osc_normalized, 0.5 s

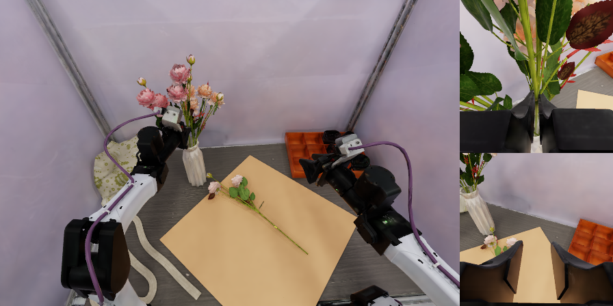R 343 -193 342, 93 37 4, 37 -93 1, 40. L 540 172 321, 90 -44 3, -43 -90 -8, 5. Camera -73 48 831, 69 -2 -73, -6 -100 -3

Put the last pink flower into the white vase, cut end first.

[-0.059, -0.446, 0.049, 0.005, 0.001, -0.358, 0.08, 0.018, 0.003, -0.202, 0.021, 0.024, -0.006, 1.00]
